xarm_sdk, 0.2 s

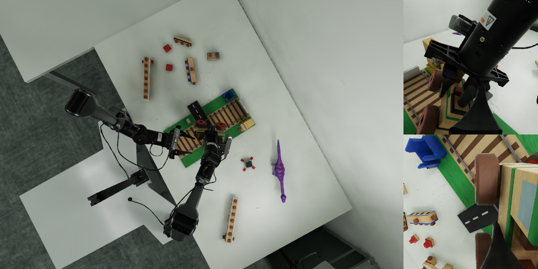R 360 25 125, 25 45 -86, -52 -69 -51, 31. L 254 16 215, 71 -61 -35, -65 -76 0, 56. Camera 294 -5 1331, 2 4 -100, 88 -47 0
right.set_servo_cartesian([359.6, 24.5, 124.6, -149.5, 3.6, -35.2])
right.set_gripper_position(266)
left.set_servo_cartesian([254.4, 16.5, 215.1, 179.4, -69.5, -39.8])
left.set_gripper_position(479)

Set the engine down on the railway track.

right.set_servo_cartesian([357.9, 25.1, 126.5, -149.3, 3.6, -34.8])
right.set_gripper_position(0)
left.set_servo_cartesian([258.5, 25.7, 199.7, 208.7, -67.2, -66.1])
left.set_gripper_position(472)
